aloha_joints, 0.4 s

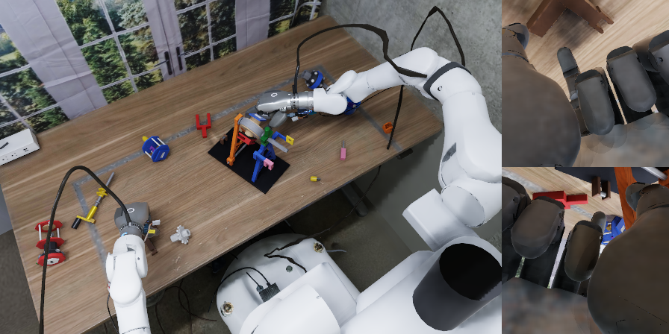R joints 34 -42 -147 -70 13 35 -38, 585 -111 94, 9 50 -86, -93 -27 -26, 27, tips -58 -136 235, -56 -171 236, -24 -130 145, -1 -129 144, 15 -131 138. L joints 74 55 -3 -107 43 -8 -24, 482 329 36, 1 -1 -100, 100 5 1, 33, tips -57 147 222, -57 189 221, -26 152 124, -7 162 127, 13 158 114. Camera -15 290 1093, 42 -27 -87, -54 -84 0
[1.285, 0.956, -0.053, -1.876, 0.755, -0.138, -0.420, 0.35, -0.057, 0.147, 0.222, -0.057, 0.189, 0.221, -0.026, 0.152, 0.124, -0.007, 0.162, 0.127, 0.013, 0.158, 0.114, 0.600, -0.728, -2.559, -1.222, 0.226, 0.616, -0.667, 0.28, -0.058, -0.136, 0.235, -0.056, -0.171, 0.236, -0.024, -0.130, 0.145, -0.001, -0.129, 0.144, 0.015, -0.131, 0.138]

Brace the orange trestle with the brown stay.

[1.253, 0.940, -0.005, -1.842, 0.776, -0.136, -0.403, 0.37, -0.056, 0.148, 0.222, -0.057, 0.189, 0.221, -0.026, 0.152, 0.124, -0.007, 0.162, 0.127, 0.013, 0.158, 0.114, 0.600, -0.728, -2.559, -1.222, 0.226, 0.616, -0.667, 0.31, -0.058, -0.136, 0.235, -0.056, -0.170, 0.235, -0.024, -0.130, 0.145, -0.001, -0.129, 0.144, 0.015, -0.132, 0.138]
